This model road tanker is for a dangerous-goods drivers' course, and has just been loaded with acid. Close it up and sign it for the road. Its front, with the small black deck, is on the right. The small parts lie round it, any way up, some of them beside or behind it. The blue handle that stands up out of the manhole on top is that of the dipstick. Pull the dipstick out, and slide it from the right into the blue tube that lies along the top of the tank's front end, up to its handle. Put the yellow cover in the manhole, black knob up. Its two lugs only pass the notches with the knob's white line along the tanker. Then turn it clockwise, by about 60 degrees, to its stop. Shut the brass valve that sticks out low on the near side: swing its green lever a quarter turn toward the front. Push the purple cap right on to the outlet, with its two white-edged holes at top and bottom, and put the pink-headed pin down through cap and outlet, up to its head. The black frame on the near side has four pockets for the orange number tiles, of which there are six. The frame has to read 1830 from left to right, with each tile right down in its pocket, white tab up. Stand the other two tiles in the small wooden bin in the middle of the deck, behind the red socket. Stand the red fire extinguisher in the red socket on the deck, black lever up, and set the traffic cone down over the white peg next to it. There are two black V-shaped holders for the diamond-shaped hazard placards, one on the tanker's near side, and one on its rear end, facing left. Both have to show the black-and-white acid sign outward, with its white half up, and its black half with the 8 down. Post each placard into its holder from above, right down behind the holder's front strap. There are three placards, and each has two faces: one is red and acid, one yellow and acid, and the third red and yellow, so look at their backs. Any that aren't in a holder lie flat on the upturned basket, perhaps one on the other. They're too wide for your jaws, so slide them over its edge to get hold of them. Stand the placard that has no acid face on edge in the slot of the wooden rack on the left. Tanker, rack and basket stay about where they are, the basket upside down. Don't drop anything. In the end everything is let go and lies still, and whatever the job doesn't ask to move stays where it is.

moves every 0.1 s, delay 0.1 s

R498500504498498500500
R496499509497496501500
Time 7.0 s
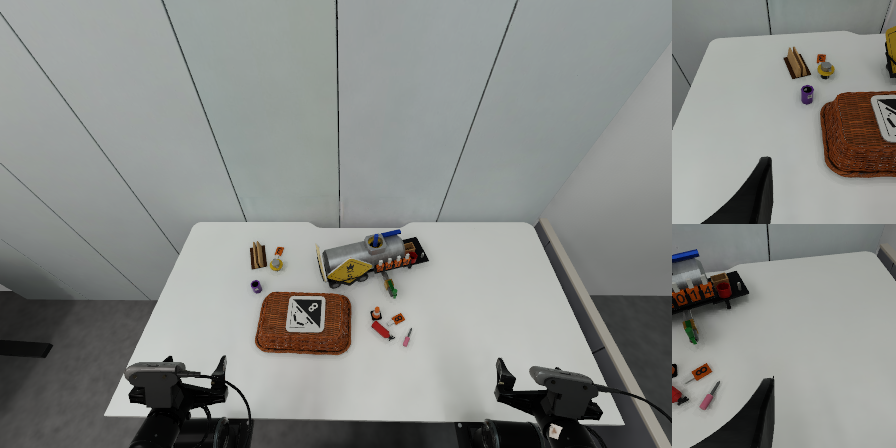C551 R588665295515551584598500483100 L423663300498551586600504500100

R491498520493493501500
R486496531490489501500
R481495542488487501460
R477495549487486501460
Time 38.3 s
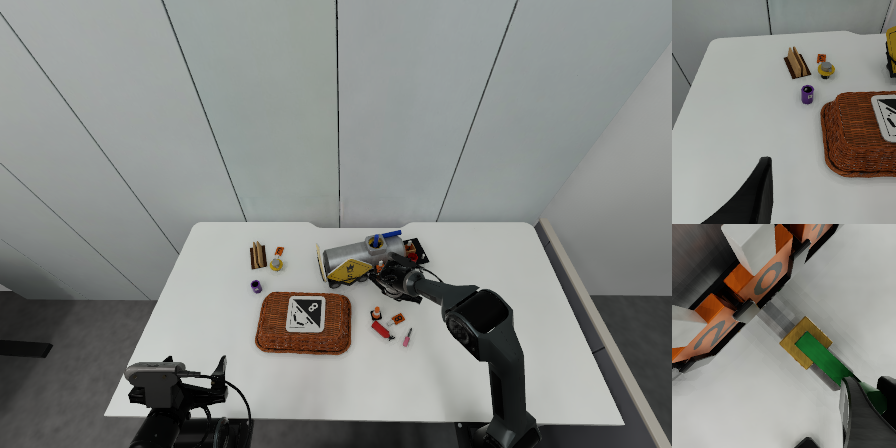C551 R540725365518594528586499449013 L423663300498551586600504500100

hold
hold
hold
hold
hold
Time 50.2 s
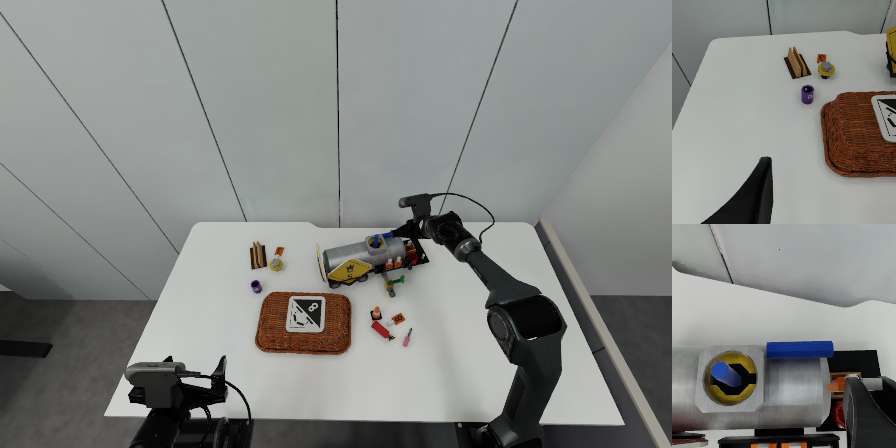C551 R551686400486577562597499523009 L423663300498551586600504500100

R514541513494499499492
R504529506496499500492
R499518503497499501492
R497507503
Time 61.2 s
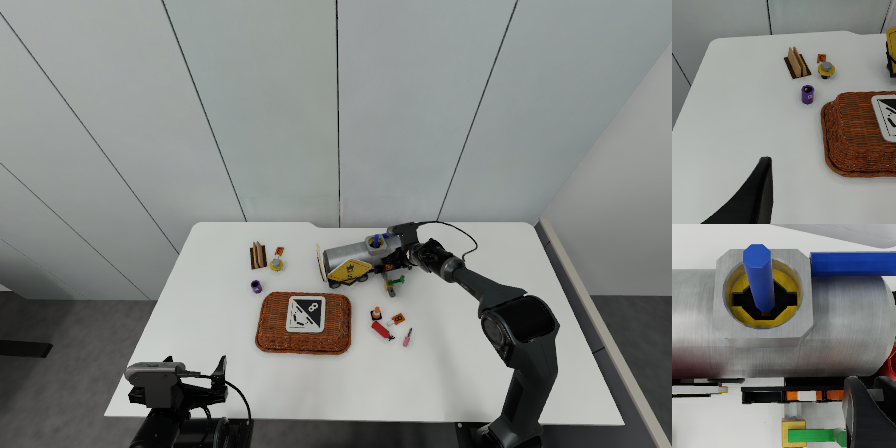C551 R543700387486581557597499524009 L423663300498551586600504500100

R477442493508500505492
R473457492507501505492
R472491491501501503492
R473518491497501500492
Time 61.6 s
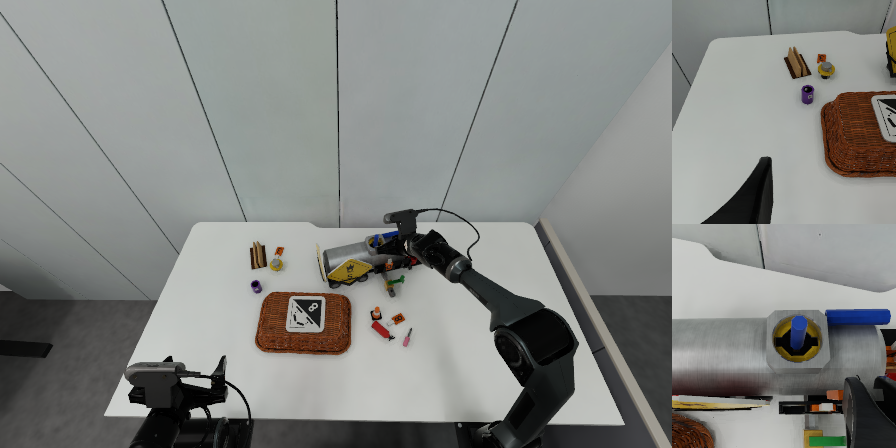C551 R535684385482575564597502525009 L423663300498551586600504500100

R479537493493501497492
R485550494491501495492
R493544496491500495492
R498533497493500496492
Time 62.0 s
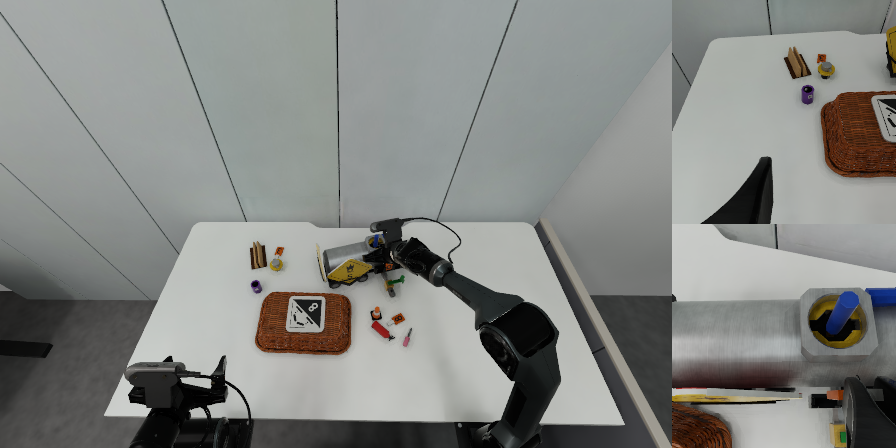C551 R529694383484579559597501524009 L423663300498551586600504500100

R500518498496500497492
R500508498
R500503498
R500502498
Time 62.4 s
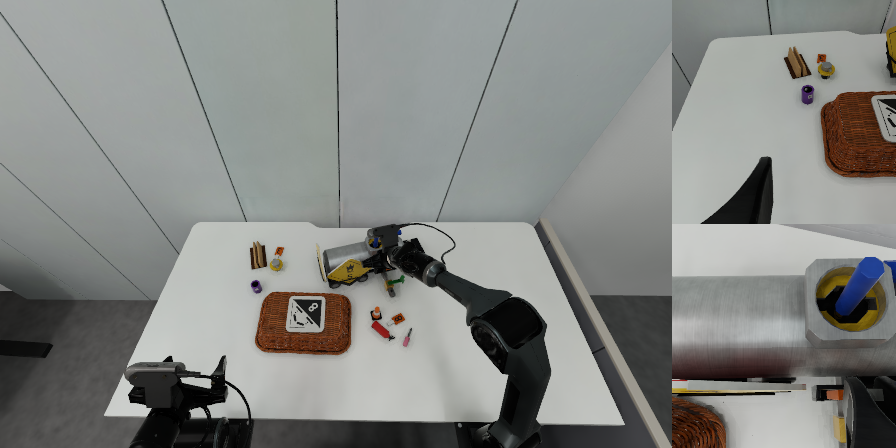C551 R529699383486581556597500525009 L423663300498551586600504500100

R500502498
R500502498
R500502499
hold
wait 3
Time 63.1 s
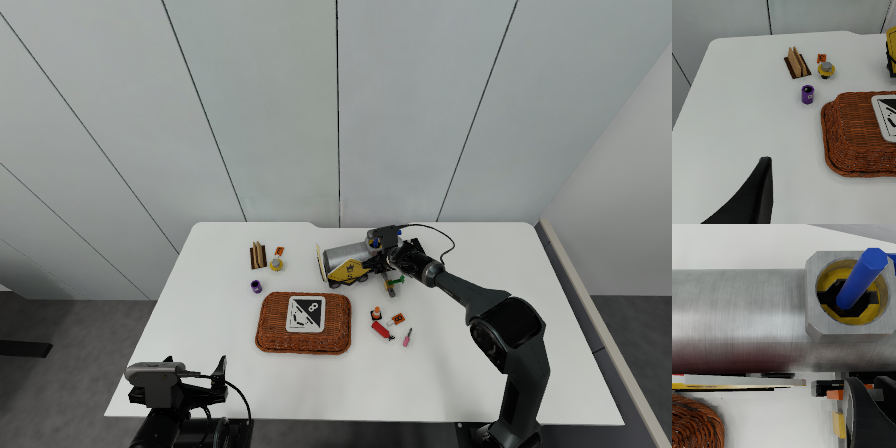C551 R529700382487582555597499524009 L423663300498551586600504500100

hold
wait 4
R499501499
R498501499
R499503499
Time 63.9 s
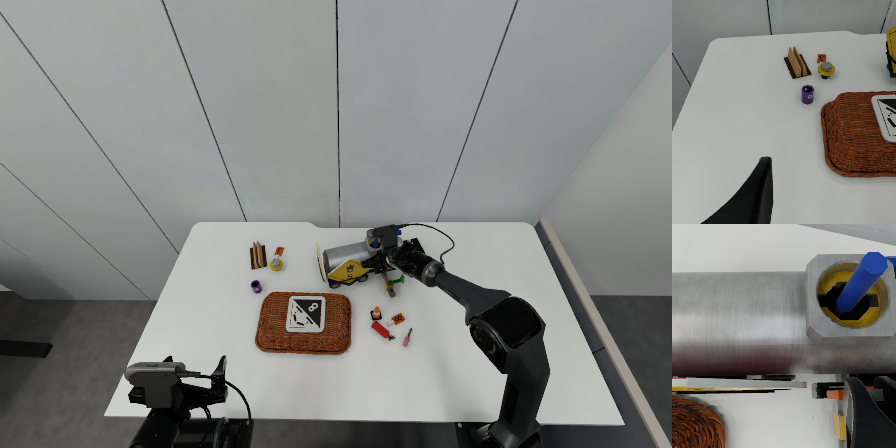C551 R528700382487582556597499524009 L423663300498551586600504500100

R500505499
R501507499499500500492
R500508499
R500509498498500500492
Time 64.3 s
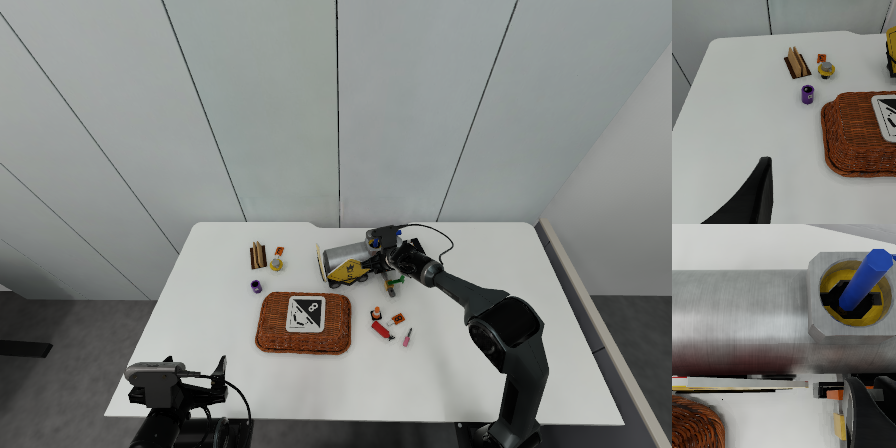C551 R528701382487582555597499524009 L423663300498551586600504500100

R500509498
R501507499
R500506499
R500506501
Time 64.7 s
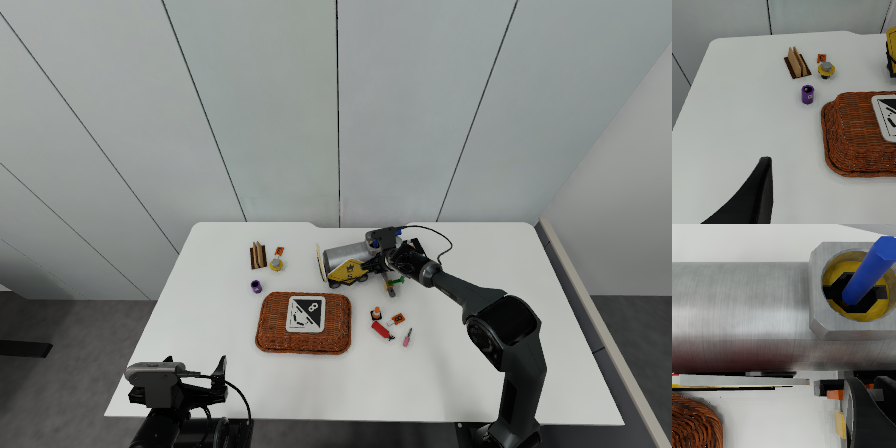C551 R528702382488583554597498525009 L423663300498551586600504500100

R499507503501500501492
R499506503
R500506502
R501505500
R501503500
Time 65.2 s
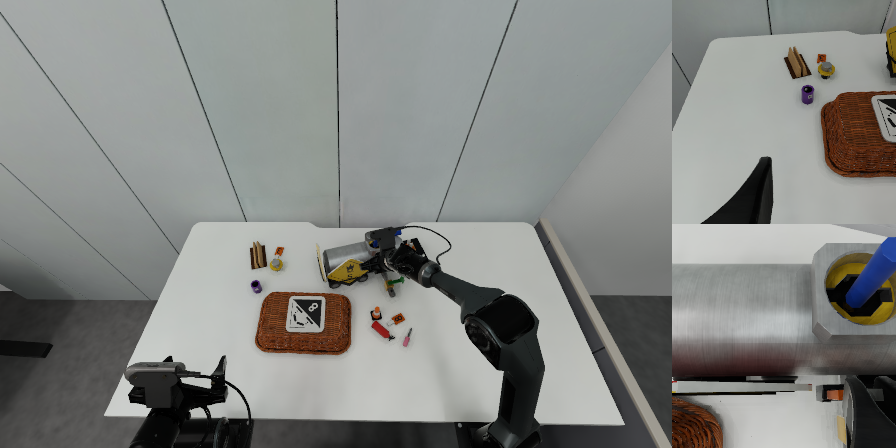C551 R528704383487583555597498525009 L423663300498551586600504500100

R501503500
R501503500
R501502500
hold
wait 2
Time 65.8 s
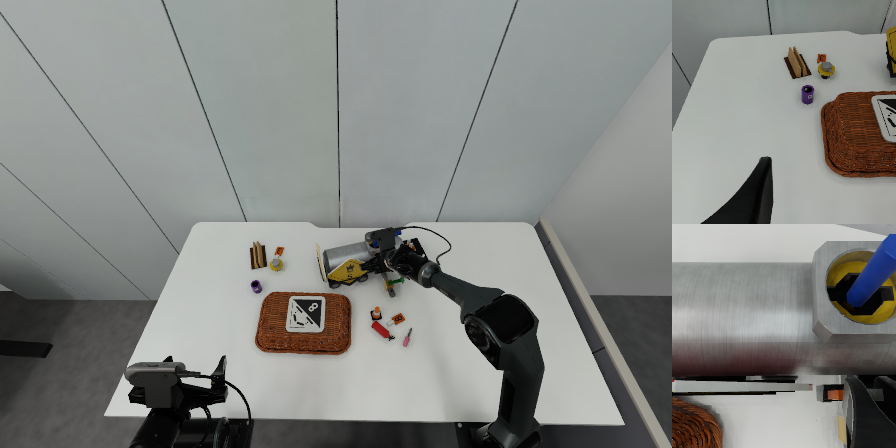C551 R528704383487582555597499525009 L423663300498551586600504500100

hold
hold
R500505500
R500509500
R500512500
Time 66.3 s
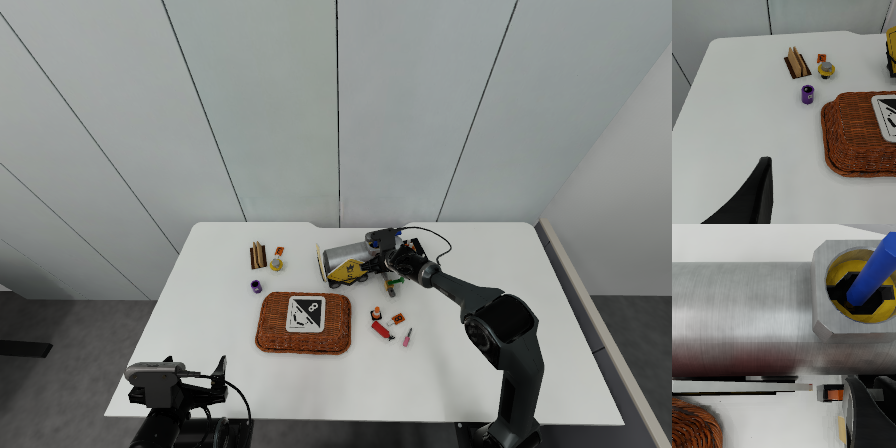C551 R528705383487582555597499525009 L423663300498551586600504500100

R501513500
R501510500
R501508500
R501505500
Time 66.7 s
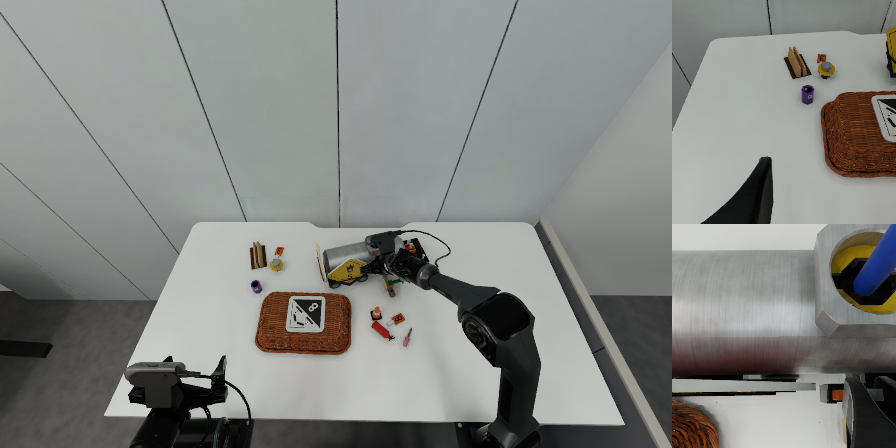C551 R528708383486582555597499525009 L423663300498551586600504500100

R501503500
hold
hold
R500500500501500500514
R500501500501500500509
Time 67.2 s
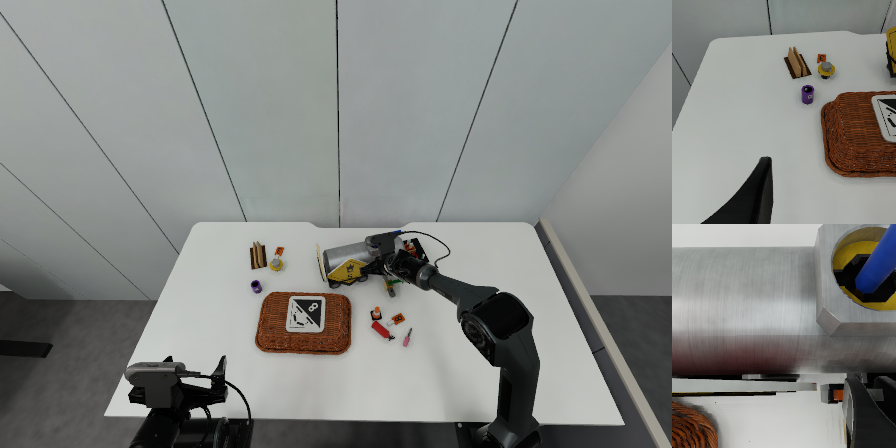C551 R528709383486582555597500525010 L423663300498551586600504500100

R501501500500500500506
R500499500
hold
hold
